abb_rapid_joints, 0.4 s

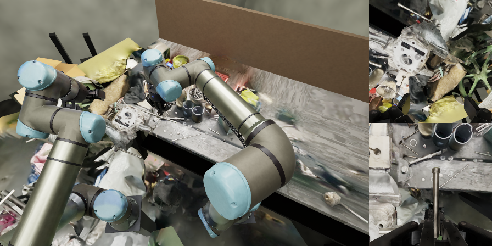R joints 116 -88 93 -95 -90 -126, 394 70 300, 0 0 -100, -46 -89 1, 10. L joints 73 -127 112 -104 -83 -14, 372 337 439, 50 -1 -87, 1 100 -1, 87. Camera -171 -10 1047, 55 -3 -83, -6 -100 0
T_ROB_R: MoveAbsJ [116.3,-87.9,92.7,-95.2,-89.9,-125.8], vmax, fine, tool0;
T_ROB_R: g_MoveTo 10.1;
T_ROB_L: MoveAbsJ [73.2,-127.2,111.7,-104.1,-82.8,-13.7], vmax, fine, tool0;
T_ROB_L: g_MoveTo 87.3;

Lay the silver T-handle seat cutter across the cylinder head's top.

T_ROB_R: MoveAbsJ [120.6,-79.9,82.8,-93.2,-89.9,-120.8], vmax, fine, tool0;
T_ROB_R: g_MoveTo 0.0;
